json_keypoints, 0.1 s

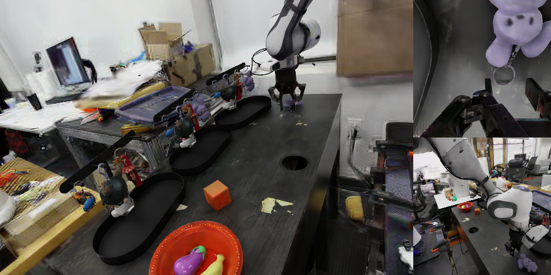R 507 -375 23, -1 2 -100, -99 -10 1, 45. Camera 243 539 449, 54 -70 -46, -84 -50 -22
{"arm": {"points": [508.6, -377.2, 142.6, 539.9, -371.4, 22.4, 474.9, -378.2, 22.9]}}

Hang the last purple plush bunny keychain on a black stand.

{"arm": {"points": [510.5, -382.5, 134.1, 543.4, -379.3, 14.2, 478.4, -386.2, 14.0]}}
